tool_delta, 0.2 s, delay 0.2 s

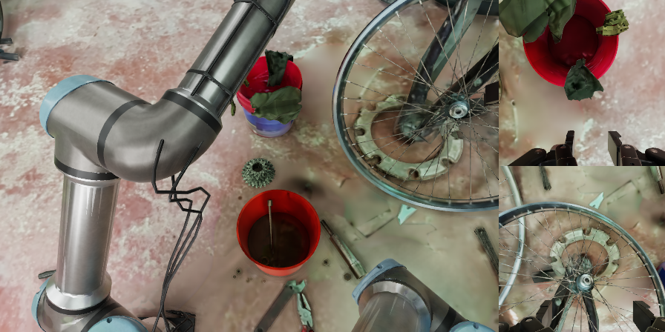R 399 450 360, 3 88 48, -100 1 5, 88. L 29 535 780, 12 96 25, -85 -3 53, 40. Camera 882, -7 87 49, 100 8 0

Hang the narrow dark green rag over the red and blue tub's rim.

L501499492500499500501
